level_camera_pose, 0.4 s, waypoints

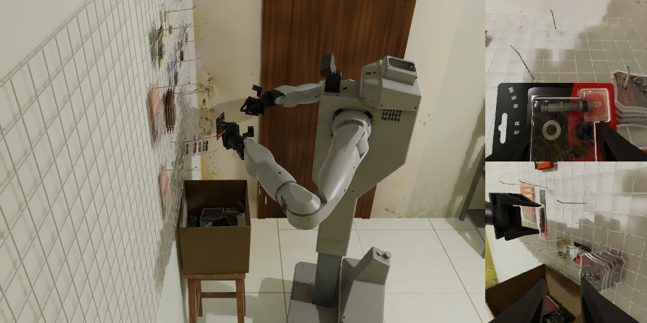R 10 996 1884, -66 -6 -75, -75 1 66, 31. L -85 980 1684, -49 4 87, 4 100 -2, 55. Base. Camera 2355, 0 56 83, 100 0 0
R502749721434494425425501566031 L479745671451504587504600498055 B500500500

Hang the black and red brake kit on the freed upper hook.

R483734692456500410410504544030 L479745671451504587504600498049
